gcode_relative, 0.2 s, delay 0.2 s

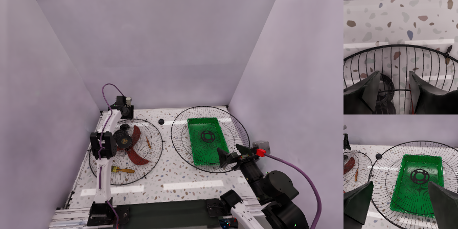R 168 -267 372, 98 19 -2, 19 -98 -10, 88. L 613 278 80, 61 -2 -79, -3 -100 0, 48. Camera -75 -11 879, 66 -4 -75, -6 -100 0

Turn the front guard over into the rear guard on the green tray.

T2 G91 G1 X-1.1 Y-0.1 Z-7.2 A0.0 B0.2 C0.0 S49.2
